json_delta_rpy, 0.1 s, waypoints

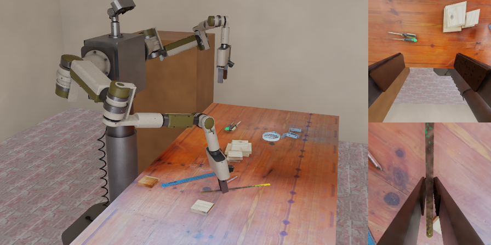R 596 -248 49, 21 13 -97, 56 -83 0, 11. L 408 385 341, -3 1 -100, 3 -100 -1, 84. Camera 948 -1675 867, -32 88 -34, 94 34 0

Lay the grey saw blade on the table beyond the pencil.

{"right": {"position": {"x": 24.2, "y": 66.0, "z": 2.0}, "rotation": {"roll": 0.5, "pitch": 0.3, "yaw": 0.0}, "grip": 0.00}, "left": {"position": {"x": 0.1, "y": 0.1, "z": 0.1}}}
